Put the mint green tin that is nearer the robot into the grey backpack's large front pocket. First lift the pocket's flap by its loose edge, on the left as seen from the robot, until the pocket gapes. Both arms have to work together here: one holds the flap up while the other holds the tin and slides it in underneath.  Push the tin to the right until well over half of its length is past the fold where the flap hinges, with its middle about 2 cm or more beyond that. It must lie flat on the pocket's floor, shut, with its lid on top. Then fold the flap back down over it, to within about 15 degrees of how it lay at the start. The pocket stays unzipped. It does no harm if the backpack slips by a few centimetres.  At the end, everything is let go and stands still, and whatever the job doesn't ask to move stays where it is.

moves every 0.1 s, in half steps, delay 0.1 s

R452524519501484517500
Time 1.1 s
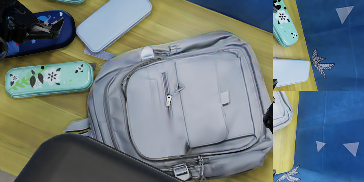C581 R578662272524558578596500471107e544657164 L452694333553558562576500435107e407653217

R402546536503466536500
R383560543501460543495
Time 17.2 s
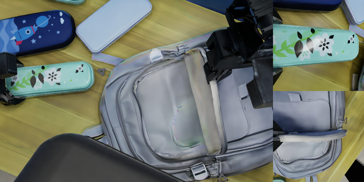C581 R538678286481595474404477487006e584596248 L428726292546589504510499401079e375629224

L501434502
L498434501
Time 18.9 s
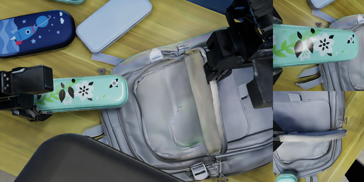C581 R538678286481595474404477487006e584596248 L452707279543590502506499400079e375627222

L553494486502504499490
L559498485501504502490
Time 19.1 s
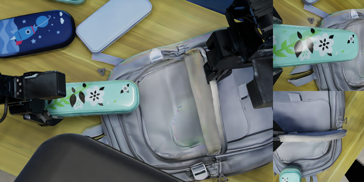C581 R538678286481595474404477487006e584596248 L457707277543590502505499400079e376630224

L580494478500506500490
L556494488
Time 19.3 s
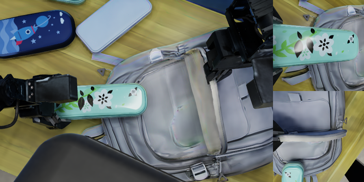C581 R538678286481595474404477487006e584596248 L463707275542591501504499400079e378634227

L558496492
L562502492503504501490
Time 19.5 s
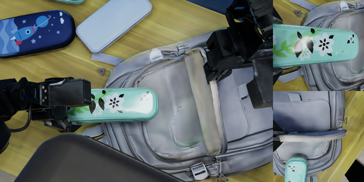C581 R538678286481595474404477487006e584596248 L468706274542591500503499400079e381638230

L576502488
L576512495500504500490
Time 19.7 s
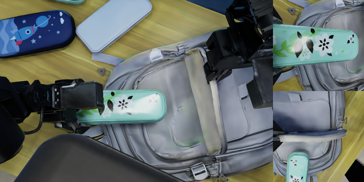C581 R538678286481595474404477487006e584596248 L474707273541591500502499400079e385642234

L574524500
L554518504
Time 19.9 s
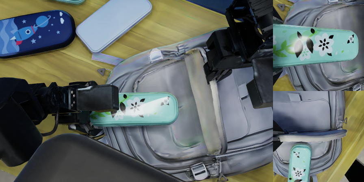C581 R538678286481595474404477487006e584596248 L481709272541591499501499400079e391647237

L554512504503500501490
L563510505
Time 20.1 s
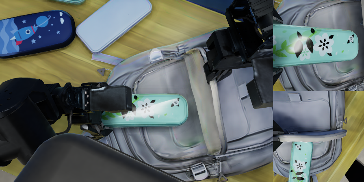C581 R538678286481595474404477487006e584596248 L486711272541591499501499400079e396650239

L554504503e551528506
L553502505e553524501
